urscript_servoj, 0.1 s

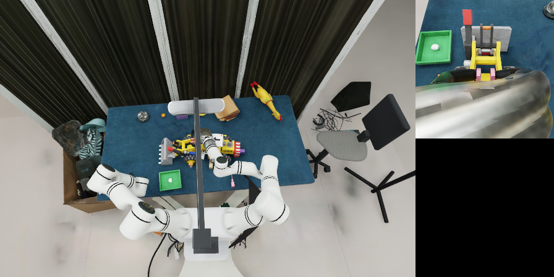R joints 57 -115 56 -95 169 -68 104, 446 57 156, -1 72 -70, 100 1 0, 24, tips -5 92 120, -20 114 148, -18 82 83, -33 77 73, -53 77 67. L joints -46 -84 0 -94 -31 94 -24, 324 532 78, 74 9 -66, -11 99 1, 26, tips -5 93 136, 14 116 159, 19 77 104, 39 77 99, 54 76 80. Camera -154 7 1356, 45 -3 -89, -6 -100 0
servoj([0.9952, -2.0108, 0.9742, -1.6641, 2.9516, -1.1818, 1.8176]) # right
rq_move(193) # right
set_thumb([-0.005, 0.092, 0.120]) # right
set_index([-0.020, 0.114, 0.148]) # right
set_middle([-0.018, 0.082, 0.083]) # right
set_ring([-0.033, 0.077, 0.073]) # right
set_little([-0.053, 0.077, 0.067]) # right
servoj([-0.8017, -1.4711, 0.0029, -1.6441, -0.5469, 1.6457, -0.4157]) # left
rq_move(190) # left
set_thumb([-0.005, 0.093, 0.136]) # left
set_index([0.014, 0.116, 0.159]) # left
set_middle([0.019, 0.077, 0.104]) # left
set_ring([0.039, 0.077, 0.099]) # left
set_little([0.054, 0.076, 0.080]) # left

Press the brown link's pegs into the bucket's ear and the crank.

rq_move(255) # right
set_thumb([-0.006, 0.092, 0.120]) # right
servoj([-0.7884, -1.4935, -0.0005, -1.6255, -0.5575, 1.6529, -0.4263]) # left
rq_move(169) # left
